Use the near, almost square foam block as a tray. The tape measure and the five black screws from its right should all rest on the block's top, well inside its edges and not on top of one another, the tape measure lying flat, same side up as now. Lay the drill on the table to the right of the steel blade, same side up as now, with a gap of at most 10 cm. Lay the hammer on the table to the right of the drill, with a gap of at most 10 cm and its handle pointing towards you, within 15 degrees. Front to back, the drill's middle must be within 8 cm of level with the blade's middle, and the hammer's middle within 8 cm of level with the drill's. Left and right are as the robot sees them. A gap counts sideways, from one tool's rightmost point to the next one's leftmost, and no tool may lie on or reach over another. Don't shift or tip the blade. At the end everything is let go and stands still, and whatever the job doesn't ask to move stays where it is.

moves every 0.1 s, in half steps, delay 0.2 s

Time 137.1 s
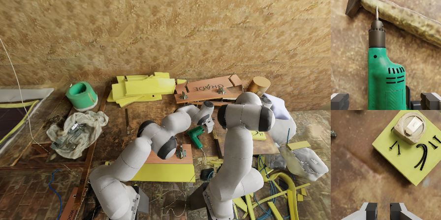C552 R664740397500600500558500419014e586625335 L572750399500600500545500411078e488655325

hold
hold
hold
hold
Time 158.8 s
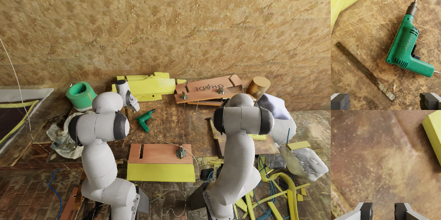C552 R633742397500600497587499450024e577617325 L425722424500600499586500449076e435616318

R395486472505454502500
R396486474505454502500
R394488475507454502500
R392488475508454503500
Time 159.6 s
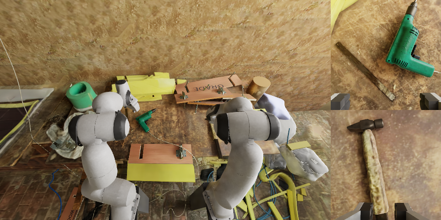C552 R605742394501600497599499488024e574612315 L425722424500600499586500449076e435616318

R394504476508454503500
R397512478507454502500
R399518477507454502500
R401520478507454502500
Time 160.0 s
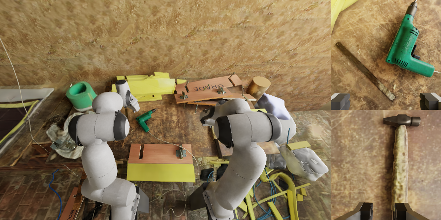C552 R591743392500600497600500508024e573611313 L425722424500600499586500449076e435616318

R404524479505454502500
R407528482505456502500
R408532484507456502500
R411536487506458500500
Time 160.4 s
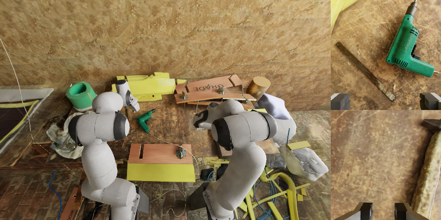C552 R576747390499600497595502532024e569612313 L425722424500600499586500449076e435616318

R411540487506458498500
R412542489506458498500
R412542493506456498500
R417538496506458498500
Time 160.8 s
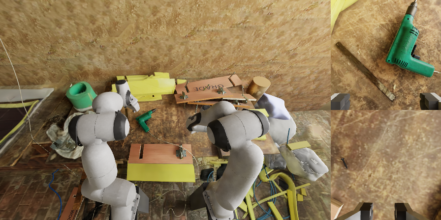C552 R565752388499600497588502548024e565613315 L425722424500600499586500449076e435616318

R425534501506464498500
R436528506506470500500
R453518507506478500500
R461514509506484500500
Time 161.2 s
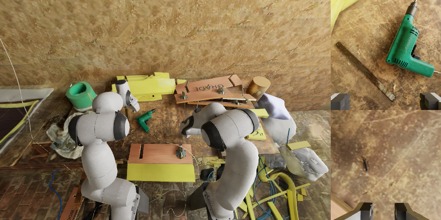C552 R554757386500600496578502563024e561616317 L425722424500600499586500449076e435616318

R464512507506488500500
R464510507507490502500
R464510505507492502500
R465510505506492500500
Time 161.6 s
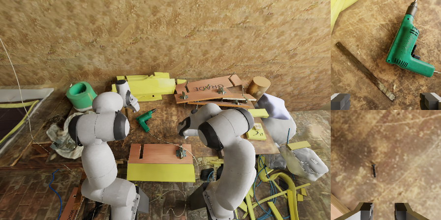C552 R550759386500600496574502567024e558618318 L425722424500600499586500449076e435616318

R468510506506492500500
R468508506508494499500
R468508506508494499500
R472506506506496500500
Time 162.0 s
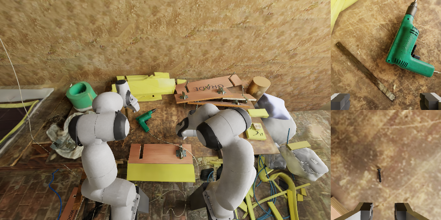C552 R548760386500600496573502568024e557618319 L425722424500600499586500449076e435616318

R476504505506496500500
R481502505507498502500
R481500505507498502500
R482500505507496502500
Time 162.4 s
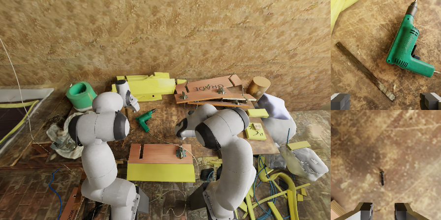C552 R546761386500600496573502569024e556619319 L425722424500600499586500449076e435616318

R483500506506496500500
R487500505506496500500
R493500503
R496500501
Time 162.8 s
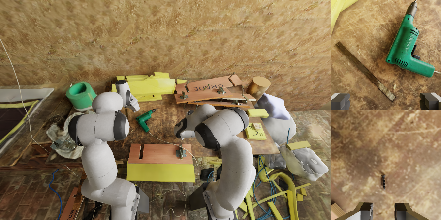C552 R545761387500600499572501570024e555619319 L425722424500600499586500449076e435616318

hold
hold
hold
hold
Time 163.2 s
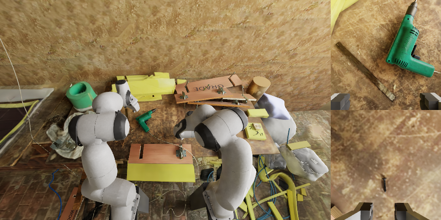C552 R544761387500600500571500570024e554620320 L425722424500600499586500449076e435616318

R490512508500496500500
R481520518500494500500
R478524521500494500500
R481530522498492501500
R486532520498492501500
R492528518498494501500
R496524517
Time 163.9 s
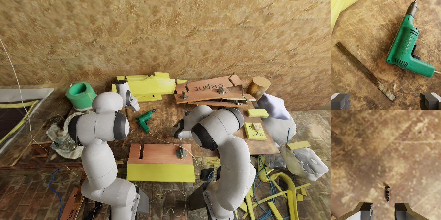C552 R540764389501600500568500573024e552622322 L425722424500600499586500449076e435616318

R499522515
R501518513
R502516510
R502514510
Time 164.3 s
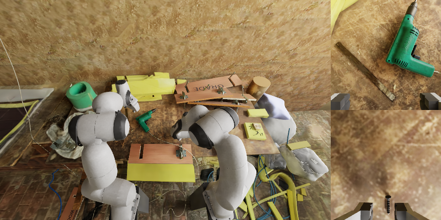C552 R540768390502600499567499574024e550625325 L425722424500600499586500449076e435616318

R502512510
R502510510
R502508510
R501504508
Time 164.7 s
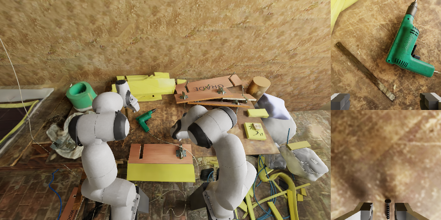C552 R540770390502600499567499574024e549626326 L425722424500600499586500449076e435616318

R503502507
R503500507
R503500507
R503500507
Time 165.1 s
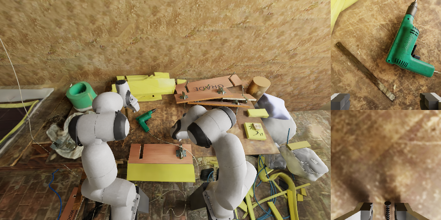C552 R540771390502600499567499574024e549627326 L425722424500600499586500449076e435616318

R503498507
R502498506
hold
hold
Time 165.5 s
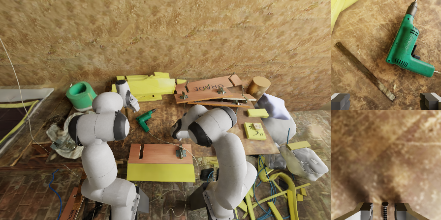C552 R540771391501600499567500574024e550627327 L425722424500600499586500449076e435616318

R497500497
hold
hold
R499502498
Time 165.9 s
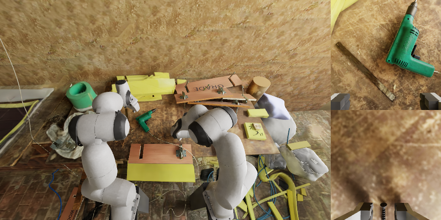C552 R540771391500600499567500574024e550627327 L425722424500600499586500449076e435616318

R500504500
R500504500
R500504500
hold
hold
hold
R500504500
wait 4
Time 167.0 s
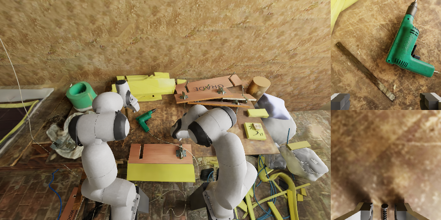C552 R540771391500600499567501574024e550628328 L425722424500600499586500449076e435616318

hold
R500500500502498499495
R500500500502498499495
R500500500500500500495
R502500499500500500495
R502500499500500500495
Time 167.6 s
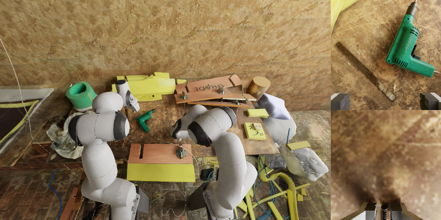C552 R540771391500600499567500574016e550628328 L425722424500600499586500449076e435616318

R502500499500500500495
R502500499500500500495
R502500499500500500495
R502500499500500500495
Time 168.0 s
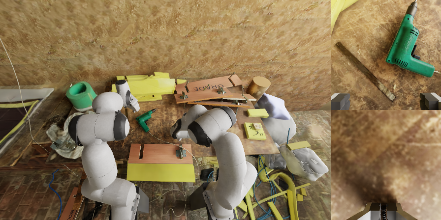C552 R540772391500600499567500574006e550628328 L425722424500600499586500449076e435616318

R500500500500500500495
R500480500500500500508
R500460500
R500460500
R499460498
R497466493
R498472488
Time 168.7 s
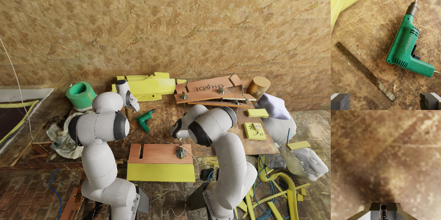C552 R540770392500600500568500574006e550627327 L425722424500600499586500449076e435616318

R499474485
R499474485
R499476487
R499482487
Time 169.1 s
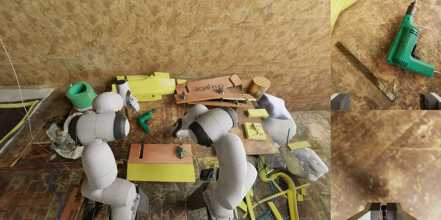C552 R540769392500600500567500574006e551626326 L425722424500600499586500449076e435616318

R502490489
R503498492
R503502497
R503504501
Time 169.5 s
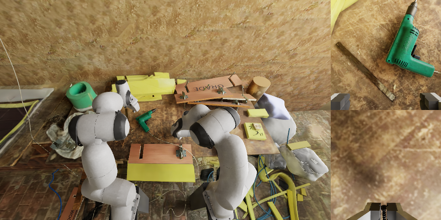C552 R540766391500600499567501574006e551624324 L425722424500600499586500449076e435616318

R500504504
R500504504
R500504504
R500504504
R500504504
R500504504
R500504504
R500504504
R524494508502504499500
R549484511502510499500
R575476512500518500500
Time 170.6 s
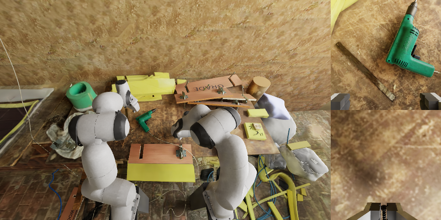C552 R540766390500600499567500574006e552624324 L425722424500600499586500449076e435616318

R589468509501522502500
R592462499499526503500
R589458491498528505500
R585456487498528505500
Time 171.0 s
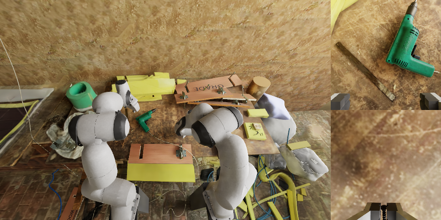C552 R554764394502600501575498566006e555622324 L425722424500600499586500449076e435616318

R582456485498528505500
R580460484498530505500
R580462486498530505500
R580466486498528505500
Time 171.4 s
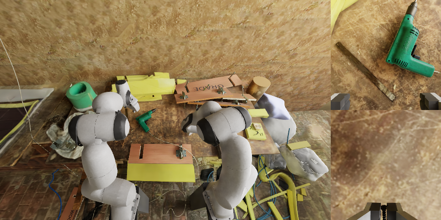C552 R566759395502600501583498555006e560620323 L425722424500600499586500449076e435616318

R583468487498528505500
R583470487498528505500
R583474487498528505500
R583478487498528505500
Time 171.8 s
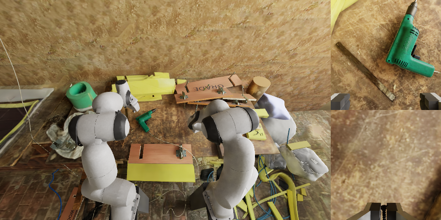C552 R580756395503600500591497542006e565618323 L425722424500600499586500449076e435616318

R583480487498528507500
R582484490498528507500
R581486492498528507500
R580488495498530507500
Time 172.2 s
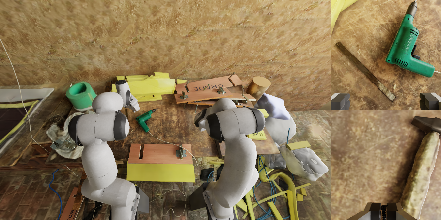C552 R594754395503600500596497529006e569617323 L425722424500600499586500449076e435616318

R579490499500530506500
R579492506501530508500
R580494508501530508500
R581498510500532506500
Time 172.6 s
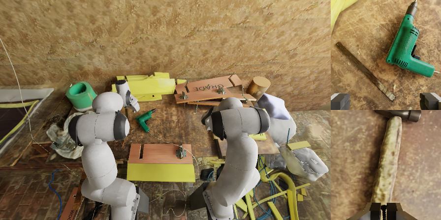C552 R608753393503600499599497515006e573617324 L425722424500600499586500449076e435616318

R583502511500532506500
R584506513500532504500
R587512514500530504500
R589514515499530503500
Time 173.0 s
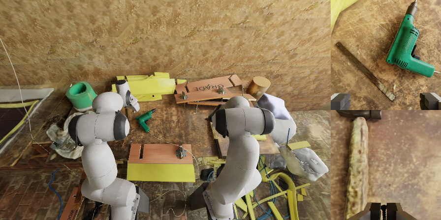C552 R621751393501600500600499500006e578617325 L425722424500600499586500449076e435616318

R590516517499530503500
R592516516499530503500
R590516517499530503500
R591516519499532503500
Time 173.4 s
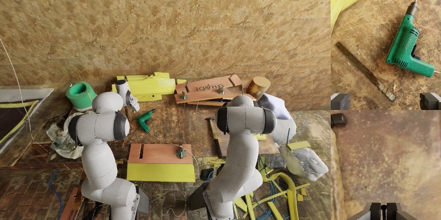C552 R634751394501600500599499485006e581619329 L425722424500600499586500449076e435616318

R591516519499532503500
R591518519499532503500
R593518518500530504500
R593520518500530504500
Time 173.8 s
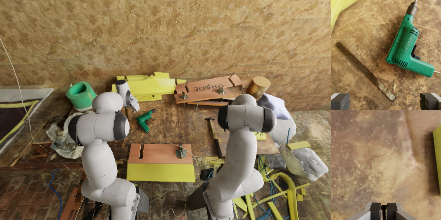C552 R648751394501600500595499470006e585623333 L425722424500600499586500449076e435616318

R593520518501530504500
R593522518501530504500
R591524520501530504500
R591528520501524504500
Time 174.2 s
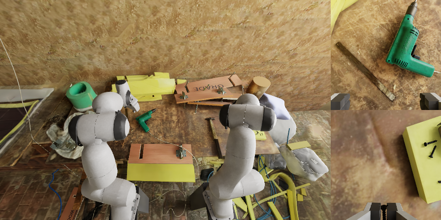C552 R662751394501600500590499457006e590627337 L425722424500600499586500449076e435616318

R591530520501518504500
R566528520501512504500
R557534519501506504500
R547538521
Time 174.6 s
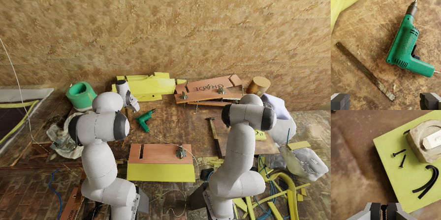C552 R675752395501600499585498448006e595632341 L425722424500600499586500449076e435616318

R545540521
R533536519502500506500
R526540518504500505500
R517540517505500507500
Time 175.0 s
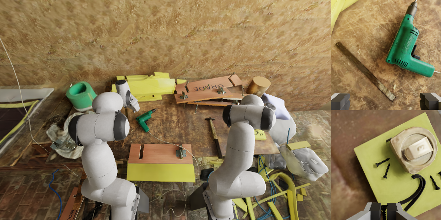C552 R682755395502600497584497446006e598637345 L425722424500600499586500449076e435616318

R513540516505498507500
R510538515505498507500
R508536516507498506500
R506536515507498506500
